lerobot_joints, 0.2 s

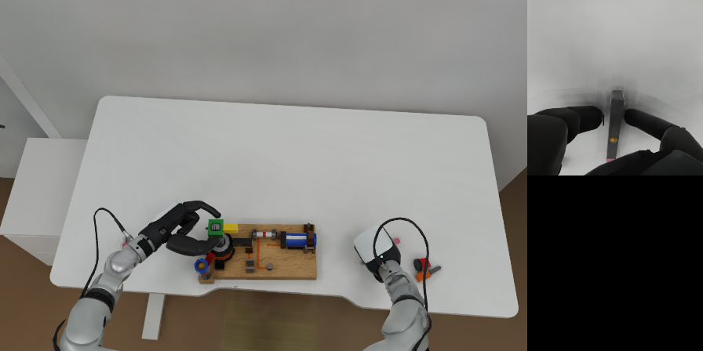R joints -46 -56 111 47 -9 -10 -33, 356 -311 13, 18 -19 -96, 81 58 3, 21, tips -11 93 190, -11 130 192, -17 98 120, -37 101 116, -58 103 121. L joints -59 70 -98 23 -75 -27 -21, 375 82 191, 0 -96 -27, 100 2 -4, 50, tips -6 71 201, -4 136 206, 5 92 124, 26 97 121, 46 101 126. Camera -3 -30 1193, 45 0 -89, 0 -100 0
{"right_j1.pos": -45.5, "right_j2.pos": -55.6, "right_j3.pos": 110.8, "right_j4.pos": 46.7, "right_j5.pos": -9.4, "right_j6.pos": -9.8, "right_j7.pos": -33.2, "right_grip.pos": 22, "right_thumb_x.pos": -11.0, "right_thumb_y.pos": 93.1, "right_thumb_z.pos": 189.6, "right_index_x.pos": -10.7, "right_index_y.pos": 129.6, "right_index_z.pos": 192.3, "right_middle_x.pos": -16.9, "right_middle_y.pos": 97.9, "right_middle_z.pos": 120.2, "right_ring_x.pos": -37.5, "right_ring_y.pos": 100.9, "right_ring_z.pos": 116.2, "right_little_x.pos": -57.9, "right_little_y.pos": 102.8, "right_little_z.pos": 120.6, "left_j1.pos": -59.0, "left_j2.pos": 70.2, "left_j3.pos": -98.5, "left_j4.pos": 23.4, "left_j5.pos": -74.7, "left_j6.pos": -27.5, "left_j7.pos": -21.0, "left_grip.pos": 49, "left_thumb_x.pos": -5.7, "left_thumb_y.pos": 71.0, "left_thumb_z.pos": 201.5, "left_index_x.pos": -4.3, "left_index_y.pos": 136.0, "left_index_z.pos": 206.2, "left_middle_x.pos": 5.2, "left_middle_y.pos": 91.9, "left_middle_z.pos": 124.5, "left_ring_x.pos": 25.5, "left_ring_y.pos": 97.3, "left_ring_z.pos": 121.3, "left_little_x.pos": 45.6, "left_little_y.pos": 100.6, "left_little_z.pos": 125.9}

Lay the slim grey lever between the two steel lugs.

{"right_j1.pos": -45.3, "right_j2.pos": -55.0, "right_j3.pos": 110.8, "right_j4.pos": 47.6, "right_j5.pos": -9.4, "right_j6.pos": -10.3, "right_j7.pos": -33.3, "right_grip.pos": 17, "right_thumb_x.pos": -11.0, "right_thumb_y.pos": 93.1, "right_thumb_z.pos": 189.6, "right_index_x.pos": -10.7, "right_index_y.pos": 129.6, "right_index_z.pos": 192.3, "right_middle_x.pos": -16.9, "right_middle_y.pos": 97.9, "right_middle_z.pos": 120.2, "right_ring_x.pos": -37.5, "right_ring_y.pos": 100.9, "right_ring_z.pos": 116.2, "right_little_x.pos": -57.9, "right_little_y.pos": 102.8, "right_little_z.pos": 120.5, "left_j1.pos": -59.0, "left_j2.pos": 70.2, "left_j3.pos": -98.5, "left_j4.pos": 23.4, "left_j5.pos": -74.7, "left_j6.pos": -27.5, "left_j7.pos": -21.0, "left_grip.pos": 56, "left_thumb_x.pos": -5.7, "left_thumb_y.pos": 71.7, "left_thumb_z.pos": 201.3, "left_index_x.pos": -4.3, "left_index_y.pos": 135.4, "left_index_z.pos": 206.1, "left_middle_x.pos": 5.2, "left_middle_y.pos": 91.9, "left_middle_z.pos": 124.4, "left_ring_x.pos": 25.5, "left_ring_y.pos": 97.4, "left_ring_z.pos": 121.2, "left_little_x.pos": 45.5, "left_little_y.pos": 100.6, "left_little_z.pos": 125.9}
